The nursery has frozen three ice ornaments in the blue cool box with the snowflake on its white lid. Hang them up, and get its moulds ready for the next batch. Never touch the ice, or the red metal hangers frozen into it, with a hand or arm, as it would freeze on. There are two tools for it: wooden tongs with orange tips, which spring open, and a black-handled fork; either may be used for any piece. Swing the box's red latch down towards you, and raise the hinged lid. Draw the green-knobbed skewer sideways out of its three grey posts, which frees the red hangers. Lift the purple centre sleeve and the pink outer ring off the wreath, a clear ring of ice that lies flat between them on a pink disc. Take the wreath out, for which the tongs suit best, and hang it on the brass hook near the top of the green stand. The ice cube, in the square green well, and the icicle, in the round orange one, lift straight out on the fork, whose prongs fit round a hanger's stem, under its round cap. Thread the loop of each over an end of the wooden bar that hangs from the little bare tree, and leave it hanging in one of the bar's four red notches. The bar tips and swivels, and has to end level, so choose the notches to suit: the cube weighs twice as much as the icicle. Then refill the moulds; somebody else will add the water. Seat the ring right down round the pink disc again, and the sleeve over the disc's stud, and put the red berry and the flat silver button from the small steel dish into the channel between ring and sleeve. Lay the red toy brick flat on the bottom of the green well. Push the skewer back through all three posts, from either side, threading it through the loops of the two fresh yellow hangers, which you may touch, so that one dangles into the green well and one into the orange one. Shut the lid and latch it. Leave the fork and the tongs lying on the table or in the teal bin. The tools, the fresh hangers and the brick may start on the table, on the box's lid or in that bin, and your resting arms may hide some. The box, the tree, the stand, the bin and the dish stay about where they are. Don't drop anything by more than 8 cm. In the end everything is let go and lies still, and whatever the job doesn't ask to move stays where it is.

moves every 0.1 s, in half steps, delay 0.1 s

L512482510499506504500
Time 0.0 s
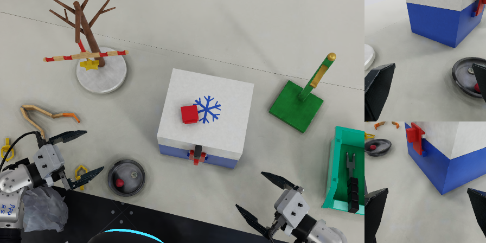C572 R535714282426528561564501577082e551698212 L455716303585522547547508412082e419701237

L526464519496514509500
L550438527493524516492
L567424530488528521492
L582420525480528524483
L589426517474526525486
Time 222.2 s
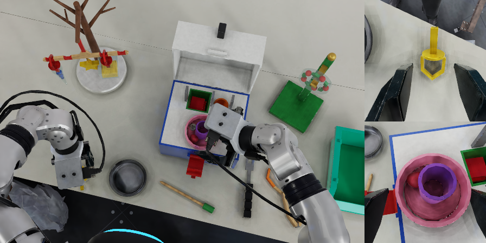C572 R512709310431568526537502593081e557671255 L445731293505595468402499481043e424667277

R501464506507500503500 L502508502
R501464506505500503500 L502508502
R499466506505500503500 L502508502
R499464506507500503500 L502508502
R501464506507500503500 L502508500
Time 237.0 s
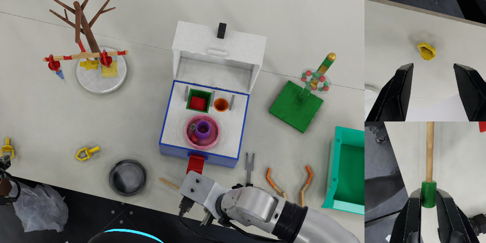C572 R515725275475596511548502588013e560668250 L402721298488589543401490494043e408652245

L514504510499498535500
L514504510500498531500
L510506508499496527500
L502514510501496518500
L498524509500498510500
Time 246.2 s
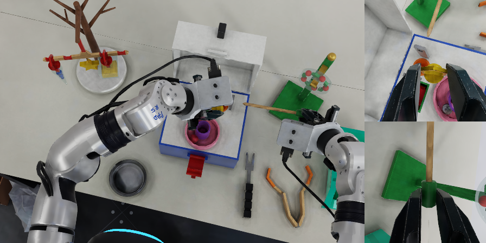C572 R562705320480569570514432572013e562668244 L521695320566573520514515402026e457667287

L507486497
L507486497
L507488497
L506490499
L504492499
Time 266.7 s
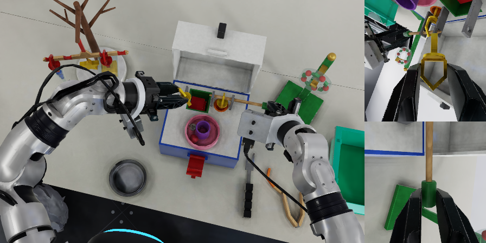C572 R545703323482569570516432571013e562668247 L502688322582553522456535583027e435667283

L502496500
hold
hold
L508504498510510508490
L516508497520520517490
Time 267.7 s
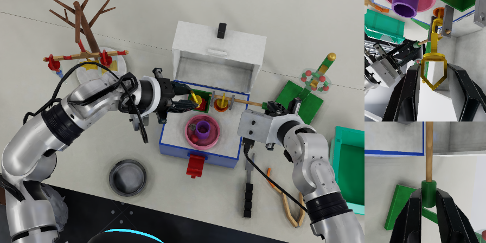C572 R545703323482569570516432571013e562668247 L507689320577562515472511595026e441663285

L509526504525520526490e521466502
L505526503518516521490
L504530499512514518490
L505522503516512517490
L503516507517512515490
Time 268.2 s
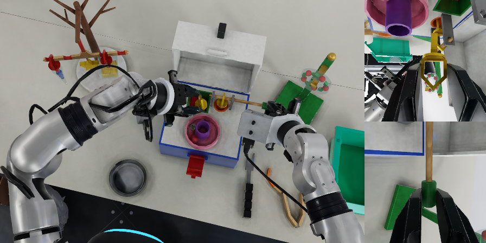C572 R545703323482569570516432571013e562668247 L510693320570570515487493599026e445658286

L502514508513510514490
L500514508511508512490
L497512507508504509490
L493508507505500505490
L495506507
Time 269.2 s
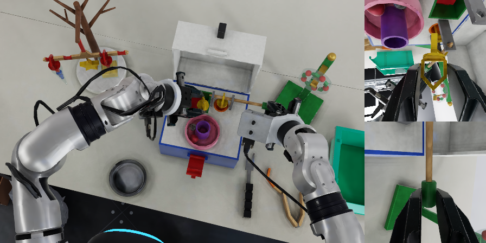C572 R545703323482569570516432571013e562668247 L511695320565575515495484599026e448656286

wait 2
L500510512502500502490
L504518522505500503490
L506524529507500503490
L503522528507500503490
L503518524
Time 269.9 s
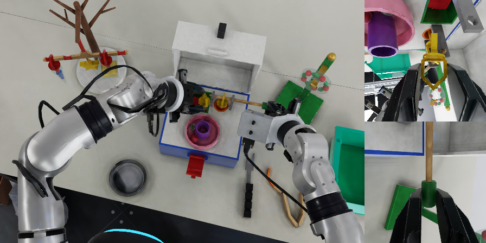C572 R545703323482569570516432571013e562668247 L512698323564575517495482598026e451656286

L499518518
L499518515
L498518513501500504490e518498499
L498520513e520496498
L497524515
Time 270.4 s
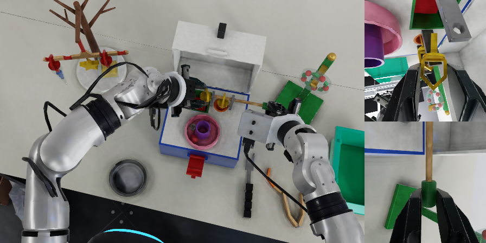C572 R545704323482569570516432571013e562668247 L513700326563575517498479598026e455657286

L498528519500492500490
L494528513500492502490
L494528499494496503490
L498522490492500502490
L501506496
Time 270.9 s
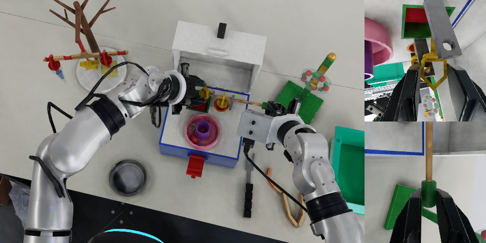C572 R545703323482569570515431571013e562668247 L513703329563575520495478597026e457658286

L500504498
L500504498
L500504498
hold
hold
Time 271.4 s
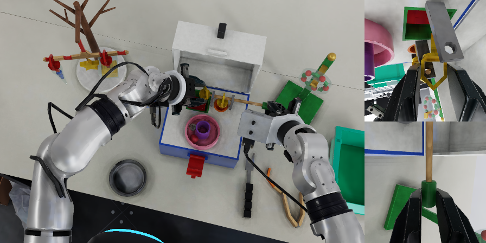C572 R545703323482569570515431571013e562668247 L513703329563576520495479598026e457658286

hold
hold
R486500503500500498508
R473502505
R463500507
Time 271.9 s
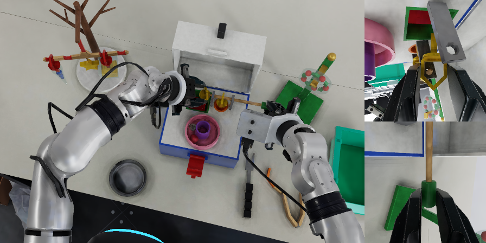C572 R544703324482569570516432571013e561668247 L513704329563575519495480598026e457658286

R461502508
R465502507500500498508
R467502506
R480502502
R484502503
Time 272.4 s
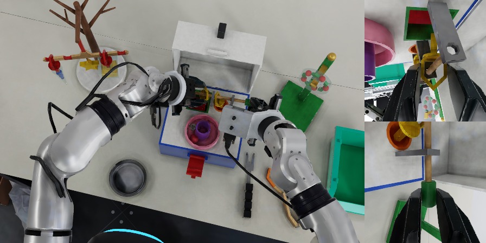C572 R536703325482569570516432571013e559669251 L513704329563575519495480598026e457658286

R484502503
R480502504
R482500503
R486500503
R486500503
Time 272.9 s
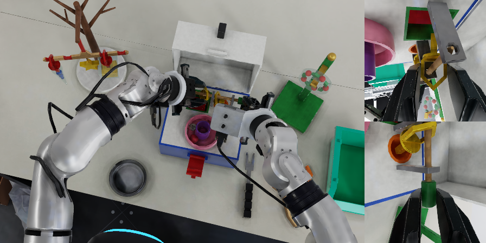C572 R532703326483569570517432571013e558669253 L513704329563575519495480598026e457658286

R482500503
R484500503
R492500502
R494500501
R494500501
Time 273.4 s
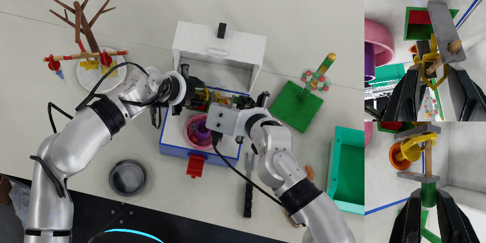C572 R530703326483570570517432572013e558669254 L513704329563575519495480598026e457658286

R494500501
R494500501
R494500501
R494500501
R496500501
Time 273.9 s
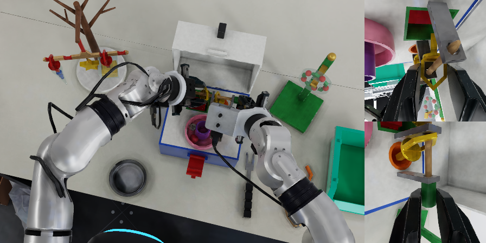C572 R530703326484570570516432571013e557669254 L513704329563575519495480598026e457658286

R496500501
R496500501
R496500501
R496500501
R496500501
R496500501
R496500501
R500500500 L500500500500500500514
R506500499 L500500500500500500509
R506500499 L500500500500500500506
R504500499
R504500499500500502517 L489480498
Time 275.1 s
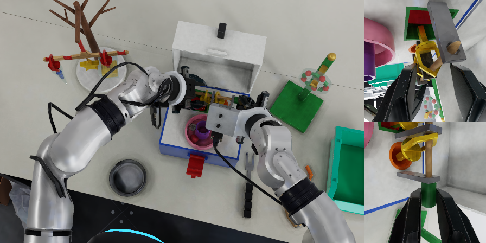C572 R530703326483569570515432571013e558669254 L513704329563575519495480598035e456657286

R504500499500500502517 L478460494
R507502497498502500509 L465444488500496500500e463440489
R511506496 L458442482500492500500e456434482
R511496484 L441462477500482500500
R511484473 L428482475500474498500
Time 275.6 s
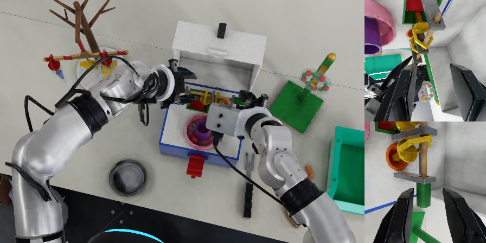C572 R531702327482568571515430570030e558669253 L506692328563574524491477597035e450649284

R506478470 L434490474500476498500
R498474470500502508500 L437498471500476498500
R496468470502506512500 L434504474500474498500
R495466473503508514500 L434506476500474498500
R490466480506510519500 L436514476502476498500
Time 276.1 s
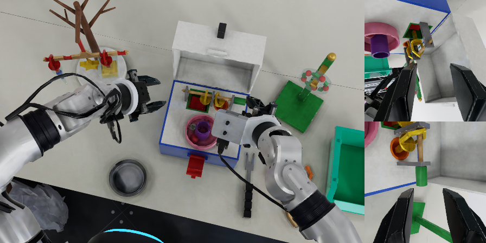C572 R532696321482567572519430569030e561666248 L490690324558572538469476592035e433644277

R489466486507514523500 L432522474502474498500
R489466488507514523500 L434524474502474498500
R491462494508516523500 L437530471500474498500
R491462498508516523500 L435536472500474498500
R492462500508516523500 L437538471500474498500
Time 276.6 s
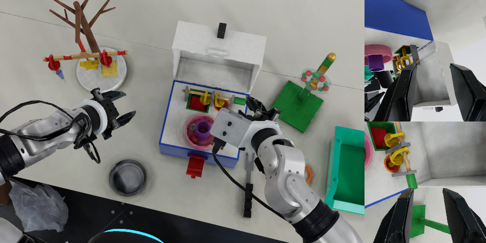C572 R530687319480559578537431562030e562665246 L474694319550570552449476582035e420646268

R490462502507514525500 L439538471502474498500
R491460506507516525500 L439540471502474498500
R490462510508516523500 L441540471504476499500
R491456518511518524500 L441540471504476499500
R490450524511518526500 L441542469506476499500
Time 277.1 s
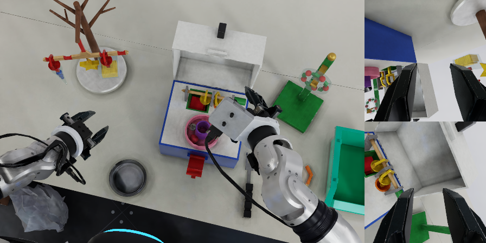C572 R527678320480549585556435551030e561666249 L459702313538568563430477568035e412651258

R494460520508516521500 L457532476504482499500
R499462525508520523500e477518537 L470526479504486501500
R496458533512522528500 L472522483502488502500
R493454540514526532500 L481518485502492500500
R502456540514528530500 L492510491
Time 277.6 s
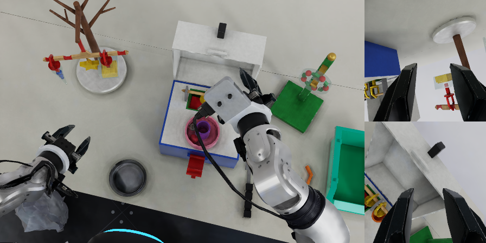C572 R523668326482537591574444537030e555670257 L449708309528565570420476555035e409654251

R497474537510528531500 L501506494
R497482535510528531500 L501504494
R496490531510528531500 L503506493
R497494529510528531500 L503506493
R497502527510530531500e456528517 L501504496
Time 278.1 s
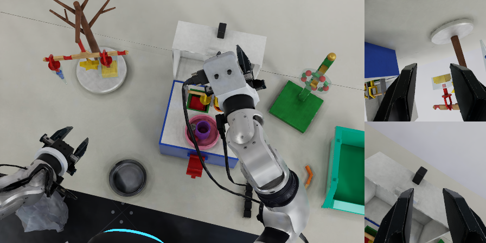C572 R520663335495525597593466514030e542677267 L448709309528565571419476554035e408655250

R497510525508530529500e458528512
R488514521508526529500
R483514520507522525500
R490510514506518519500
R494506511505516513500
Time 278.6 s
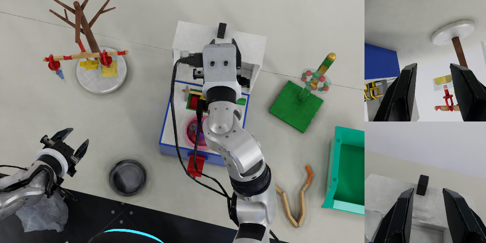C572 R519666340508521597599486495030e532683270 L448709308528565570420476554035e408655250

R490508510504512511500
R488508511506512511500
R487506507506508509500
R487502505505506507500
R487502505503506506500
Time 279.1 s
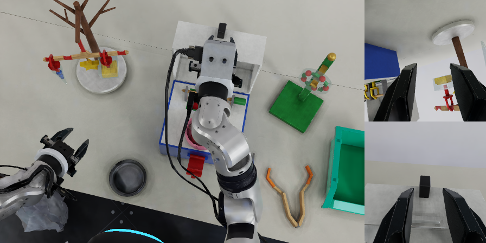C572 R519668342517520597599497484030e527685270 L448709308528565570420476554035e408655250

R486502503
R488498500
R487494498
R485494499
R485494499504496497500
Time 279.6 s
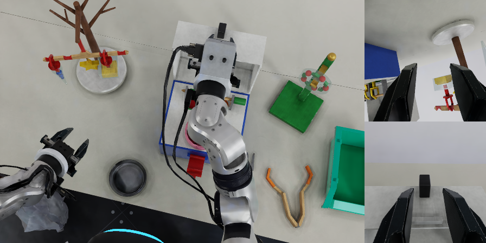C572 R519669343520521596598500480030e526686270 L448709308528565570420476554035e408655250

R485494499504496497500
R485494499504496497500
R492496500
R496498499
hold
hold
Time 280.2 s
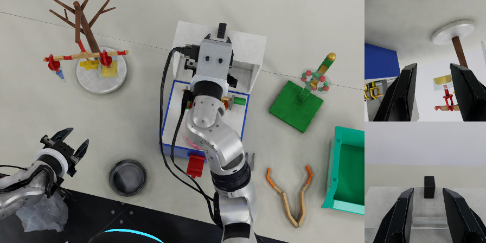C572 R517668343519519596598499481030e525686270 L448709308528565570420476554035e408655250

hold
hold
R506510519
R510520541
R516526552
R514518550
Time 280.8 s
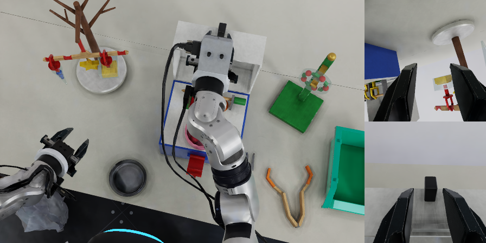C572 R518671347518520596598499482030e526685270 L448709308528565570420476554035e408655250

R510508531
R507500513
R503496504502502498493
R502496502502502498493
R502496502502502498486
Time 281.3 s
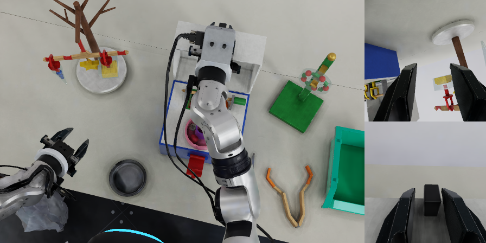C572 R519673352518519596598499482025e526683271 L448709308528565570420476554035e408655250

R500496500500500500486
R500498500500500500489
R498498500500500500491
R498498500500500500495
R498498500500500500495
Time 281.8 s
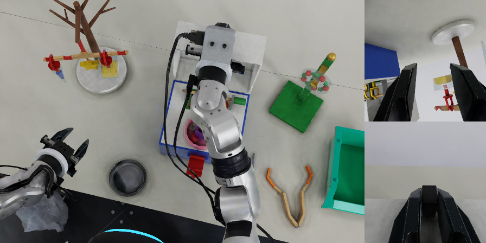C572 R520673352520519596598499480014e526684271 L448709308528565570420476554035e408655250

R496494489508498498495
R494492479516498497490
R490486459529498494490
R488486447537500493490
R486486436543500490490
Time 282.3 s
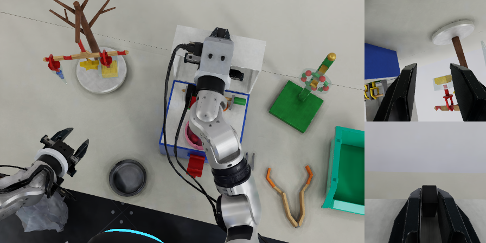C572 R519672347519508598598499481014e528689268 L448709308528565570420476554035e408655250

R482490428545500489490
R481498422543500490490
R480504418539500490490
R482506430531500492490
R482516430521498494490
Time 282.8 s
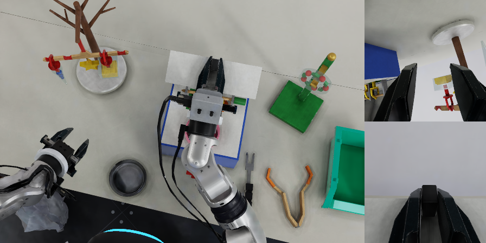C572 R516671332519477595598499480014e531702255 L448709308528565570420476554035e408655250

R482524428518498497490
R481530422514498497490
R485522446510500498490
R486530448500500500490
R485542444492498502490
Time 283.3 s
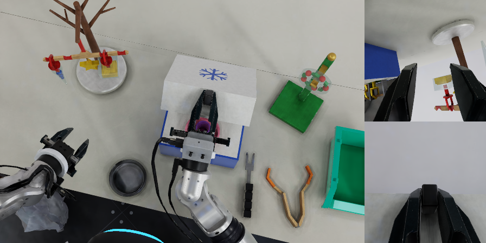C572 R513676318519467592598498480014e533708244 L448709308528565570420476554035e408655250

R485552434486498503490
R489538451488498502490e492516447
R490546457480498504490e488514447
R489556455473500505490
R492554457473500505490
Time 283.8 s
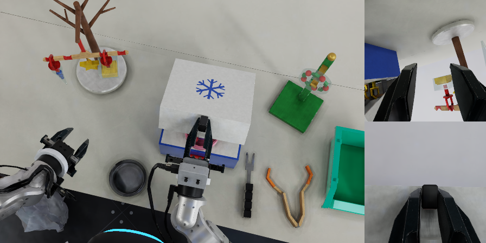C572 R511686308518477596598498481014e533711234 L448709308528565570420476554035e408655250

R491560463469500506490
R492558469469498508490
R493550475473500507490
R494548479476500505490
R494548481480500504490
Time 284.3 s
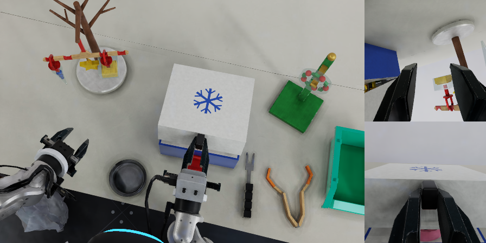C572 R510694302519494598598498481014e531712227 L448709308528565570420476554035e408655250

R494550481480498504490
R495544483484498503490
R495542485486500501490
R495542487488500500490
R497544486488500500490
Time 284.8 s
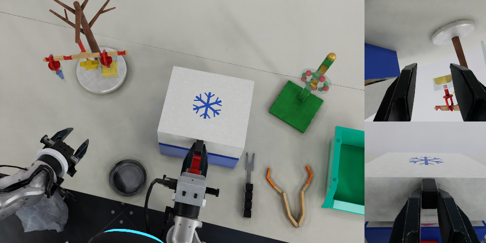C572 R509698300519499598598500481014e531713224 L448709308528565570420476554035e408655250

R497546486488500500490
R497546486486500501490
R496542489485500499490
R496538489485500499490
R498534490487500498490
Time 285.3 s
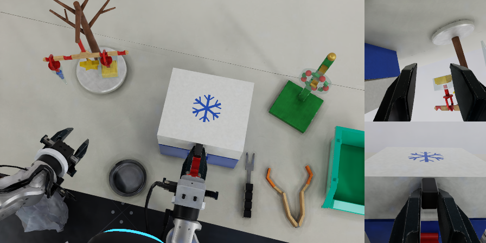C572 R509701300520500598598500480014e531712223 L448709308528565570420476554035e408655250

R498532490488500500517
R498530490488500500517
R498520490492500502512
R497504494
R497500496
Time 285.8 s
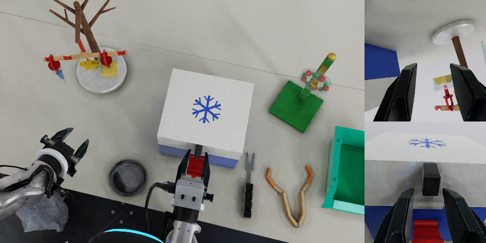C572 R509706299519506598598497481029e531712222 L448709308528565570420476554035e408655250

hold
hold
hold
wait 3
R498500490500494500500
R496500478500486500500
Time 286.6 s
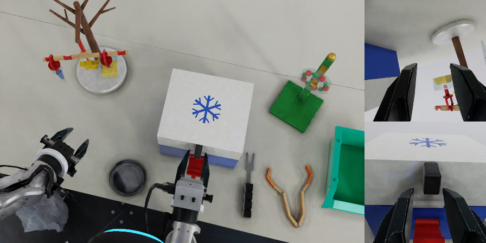C572 R509706298519506598598498481029e532712220 L448709308528565570420476554035e408655250

R496498458500476500500
R495498444500470500500
R506504436500470502490
R518510433501472504490
R525512440501478504495
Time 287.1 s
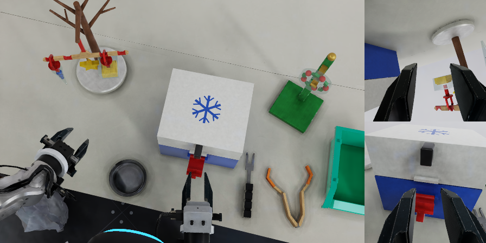C572 R509708286500508600600496500023e542705211 L448709308528565570420476554035e408655250

R515530460497482507485
R504552477493484507485
R499562486491488506495
R494554501488494502496
R489540516485498499500
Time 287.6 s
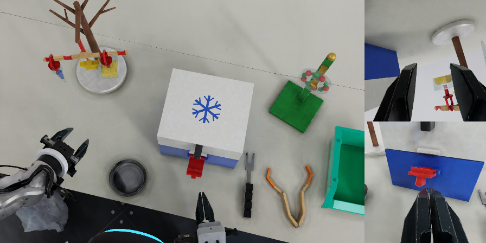C572 R511716279487511599599501513001e548698205 L448709308528565570420476554035e408655250

R488532523485500497500
R492530520487500496500
R494522513491500498500
R496520513491500496500
R498514513491502496500
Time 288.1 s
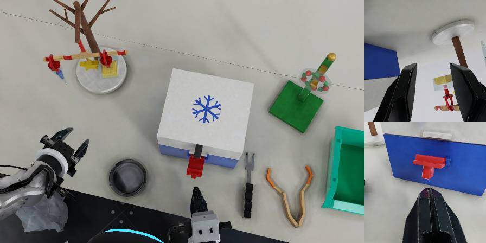C572 R508721283486517598599501514000e546702208 L448709308528565570420476554035e408655250

R499512515493502497500e489510506
R499508515493502497500
R501508518495502497500
R503508514495500497500
R503506507
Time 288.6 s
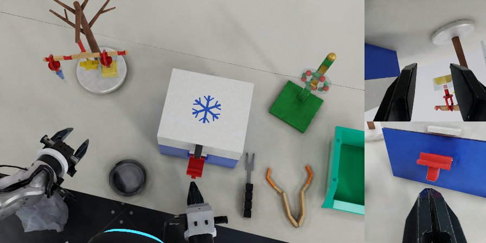C572 R507722286487521597599500513000e544704210 L448709308528565570420476554035e408655250

R507506503
R507504503
R507504503
R507504503
R504502501
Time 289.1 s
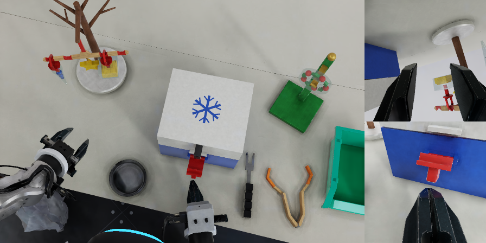C572 R507722287487522597599500513000e544704211 L448709308528565570420476554035e408655250

hold
hold
hold
R502498512500502500500
R505496524
R504478520
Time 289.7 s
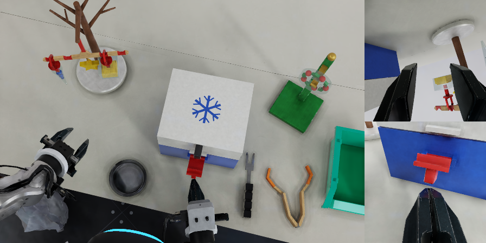C572 R507722288488522597599500513000e544704212 L448709308528565570420476554035e408655250

R503462507
R502446512
R502444522
R505456526
R507470523
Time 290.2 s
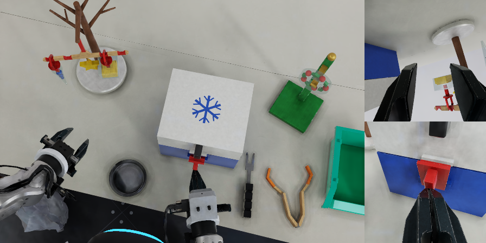C572 R508715292487523596599500513000e546704215 L448709308528565570420476554035e408655250

R505482515
R503490507
R503492507
R503492507
R503492507
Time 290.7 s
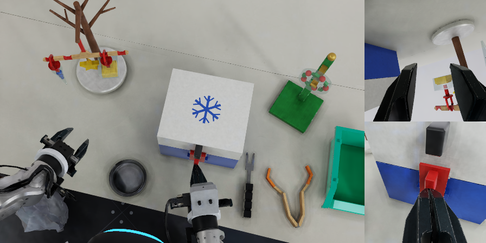C572 R508713293487524596599500513000e547704217 L448709308528565570420476554035e408655250

R503492507
R503492507
R503490507
R503492507
R503492507
R503492507
R503492507
R503492507
R503492507
R503492507
R511486496504504499514
R521480484504504499506
R528476474504504499527
R522480475504500501524
R517482480505500503514
R513484485
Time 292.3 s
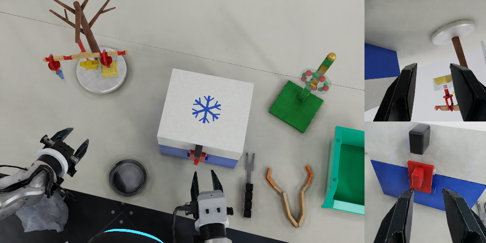C572 R512711289489524597599499512030e549701213 L448709308528565570420476554035e408655250

R508486490
R509488492502500500520
R510490490502500500520
R512490488500502500509
R510490488e515478495
